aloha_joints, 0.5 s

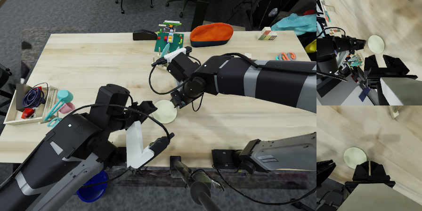R joints 45 93 58 -42 0 12, 230 -17 34, 15 16 -98, 55 -84 -5, 5. L joints -31 34 23 -42 14 109, 159 102 77, 38 -51 -77, -45 63 -63, 37. Camera 11 52 532, 37 4 -93, 2 -100 -3
[-0.543, 0.600, 0.406, -0.726, 0.241, 1.900, 0.40, 0.790, 1.622, 1.004, -0.728, 0.006, 0.215, 0.05]

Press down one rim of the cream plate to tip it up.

[-0.572, 0.632, 0.389, -0.679, 0.237, 1.881, 0.39, 0.798, 1.655, 1.060, -0.744, -0.017, 0.207, 0.04]
